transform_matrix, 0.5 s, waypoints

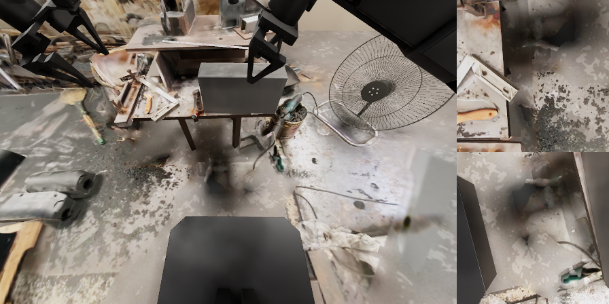R 549 -33 287, 7 34 -94, 98 -22 -1, 99. L 550 326 286, 16 -35 -92, -98 1 -17, 99. Base. Camera 221 23 466, 50 1 -86, 1 -100 -1
right matrix: 0.206 0.976 0.071 0.549 0.914 -0.218 0.344 -0.033 0.351 -0.006 -0.936 0.287; gripper: 0.099
left matrix: -0.073 -0.985 0.158 0.550 -0.938 0.014 -0.347 0.326 0.340 -0.174 -0.924 0.286; gripper: 0.099
base: 0.000 0.000 0.000

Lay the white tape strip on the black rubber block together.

right matrix: 0.206 0.976 0.071 0.548 0.914 -0.217 0.344 -0.032 0.351 -0.006 -0.936 0.288
left matrix: -0.075 -0.985 0.157 0.550 -0.937 0.016 -0.349 0.326 0.341 -0.173 -0.924 0.286
base: 0.024 -0.005 0.002
